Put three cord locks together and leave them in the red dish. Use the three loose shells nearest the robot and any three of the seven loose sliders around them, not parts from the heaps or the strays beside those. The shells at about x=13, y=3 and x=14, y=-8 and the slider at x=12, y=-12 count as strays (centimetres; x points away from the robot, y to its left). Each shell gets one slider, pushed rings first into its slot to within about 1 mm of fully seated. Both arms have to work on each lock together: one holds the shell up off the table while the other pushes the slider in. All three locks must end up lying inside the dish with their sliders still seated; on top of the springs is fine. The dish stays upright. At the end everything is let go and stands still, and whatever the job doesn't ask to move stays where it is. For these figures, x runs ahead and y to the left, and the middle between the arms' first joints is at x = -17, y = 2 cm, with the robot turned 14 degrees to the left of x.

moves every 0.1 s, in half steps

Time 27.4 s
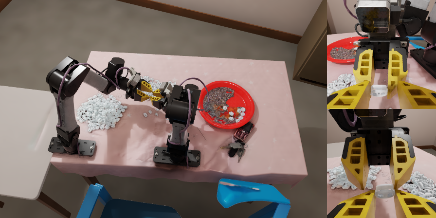C559 R482764428409509542542500591020 L482759425591510461461499408030

L506472508512500492500
R500504500 L502476505510500493500
R499506498 L502488505506500495500
R499504498 L502496504
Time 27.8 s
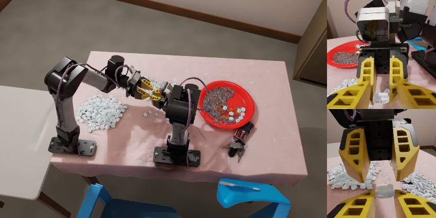C559 R482764428410509542542500591020 L483756425592510461461503408030

R500504500 L502498504
R499504498
hold
hold
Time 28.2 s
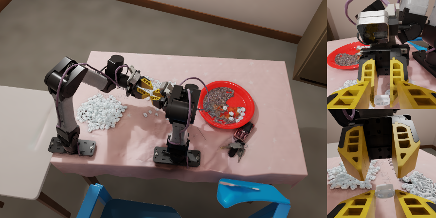C559 R482764428410510542542501591020 L483756425592509461461505408030

R499502498
R498502496 L498504501
R498502496 L498504501
R498502496 L500504500
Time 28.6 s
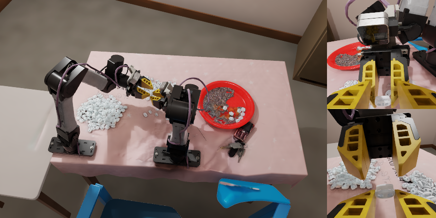C559 R482764428410510542543501590020 L483755426592509461461506408030

L499504498
L499504498
L500504500
L500504500498500501476
L499504498498500501476
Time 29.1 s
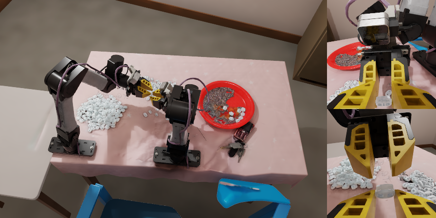C559 R482764428410510542543502590020 L483755426592509461461505408010

L500504500498500501489
hold
hold
hold
